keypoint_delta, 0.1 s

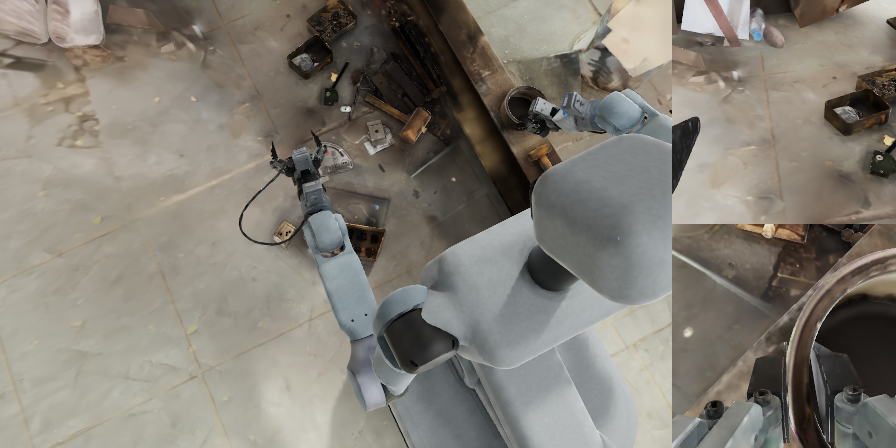R 498 1193 555, -49 82 29, 33 -14 94, 13. L -125 1075 468, -31 26 91, 95 3 32, 101. Camera 1439, -1 98 21, 100 1 0

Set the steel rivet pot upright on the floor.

R500484499505499512496503488
